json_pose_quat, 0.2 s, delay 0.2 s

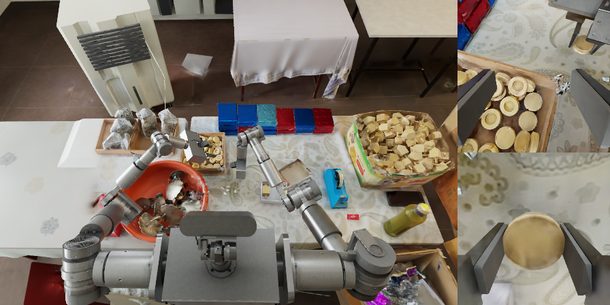R 532 -61 57, 1 0 -100, 100 -5 1, 35. L 585 84 175, 23 -67 -70, -95 -32 0, 51. Camera -130 -37 1306, 53 3 -85, 1 -100 -2
{"right": {"position": [0.532, -0.061, 0.057], "rotation": [0.001, 0.725, 0.688, 0.003], "gripper": 0.035}, "left": {"position": [0.585, 0.084, 0.175], "rotation": [0.223, 0.749, -0.539, 0.314], "gripper": 0.051}}

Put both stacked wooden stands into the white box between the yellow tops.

{"right": {"position": [0.528, -0.070, 0.057], "rotation": [-0.004, 0.725, 0.688, 0.006], "gripper": 0.025}, "left": {"gripper": 0.050}}
